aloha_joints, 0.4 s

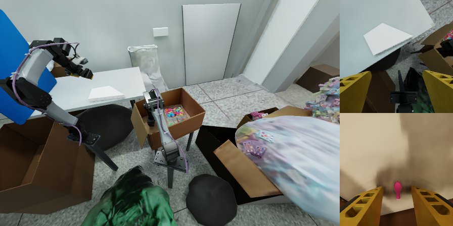R joints 38 149 94 -34 0 112, 345 -41 -153, 0 1 -100, -96 -27 -1, 48. L joints 14 78 97 -83 5 12, 280 364 300, 45 2 -89, 2 -100 -1, 93. Camera -260 -366 715, 66 17 -74, 26 -97 1
[0.240, 1.368, 1.701, -1.443, 0.088, 0.202, 1.00, 0.658, 2.602, 1.637, -0.593, -0.008, 1.955, 0.51]

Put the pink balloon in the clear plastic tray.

[0.240, 1.368, 1.701, -1.443, 0.088, 0.202, 1.00, 0.665, 2.649, 1.679, -0.614, -0.003, 1.951, 0.51]
